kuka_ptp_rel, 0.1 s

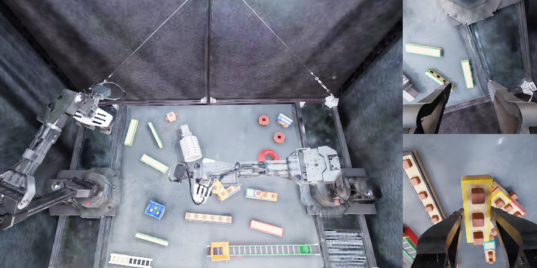R joints -1 28 -17 0 79 15, 5 15 110, -1 -2 -100, 97 -26 0, 31. L joints 69 -29 27 0 91 -2, 189 402 235, 0 0 -100, 34 94 0, 56. Camera -188 18 1056, 40 2 -92, 0 -100 -2

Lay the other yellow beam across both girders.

R: PTP_REL {A1 -0.50, A2 -1.91, A3 3.14, A4 -0.03, A5 -1.25, A6 3.60}
R: GRIP(0.0)
L: GRIP(56.3)
